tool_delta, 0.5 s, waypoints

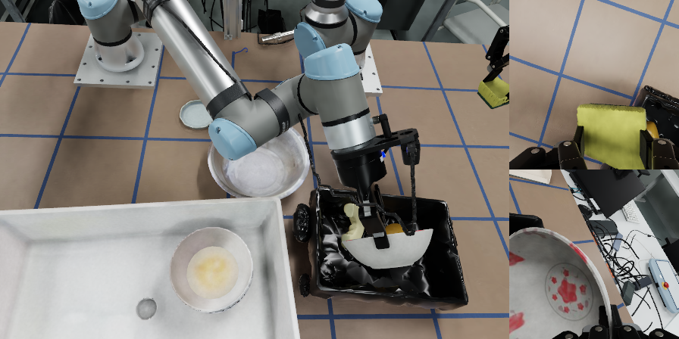R 249 530 174, 37 60 -71, -39 -59 -71, 6. L 484 432 439, 0 100 0, 36 0 -93, 47. Camera 798, 5 86 50, 100 -6 0

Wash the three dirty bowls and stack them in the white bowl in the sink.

R392461408557462557494 L500500500500500500460
